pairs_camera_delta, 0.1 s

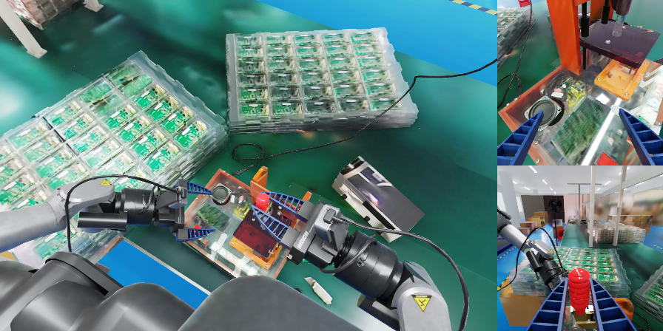R 26 71 561, -84 -48 26, 55 -75 38, 28. L -108 126 819, 88 14 45, 11 88 -47, 101. Camera 917, 0 -47 -88

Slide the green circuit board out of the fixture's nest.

R: position x=-5 y=+9 z=+1 rotation rx=+7.5 ry=+4.7 rz=-2.0 grip=-28 | L: position x=-1 y=+2 z=-2 rotation rx=-0.5 ry=-3.0 rz=-5.2 grip=+1
